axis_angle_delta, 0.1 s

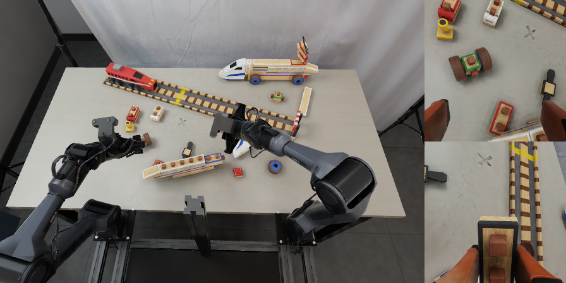R 300 -67 159, 58 38 -73, 82 -27 51, 31. L 213 241 182, 60 -16 -78, 2 -98 22, 82. Camera -192 -49 903, 50 3 -86, 3 -100 -2

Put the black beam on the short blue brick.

right position: -2.2 0.7 -1.7; rotation: -0.66 0.48 0.58 11.5; gripper: 1.8
left position: 1.2 2.6 -1.3; rotation: 0.81 0.38 -0.45 12.1; gripper: 8.4
